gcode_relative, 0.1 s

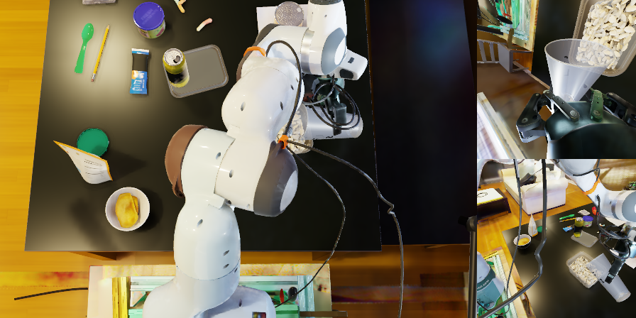R 457 -296 142, -54 -15 -83, 78 26 -56, 76. Camera 38 -53 1416, 25 -1 -97, -1 -100 0

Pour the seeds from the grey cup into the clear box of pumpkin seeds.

G91 G1 X1.0 Y0.0 Z-1.0 A-0.3 B-0.3 C-0.1 S36.8
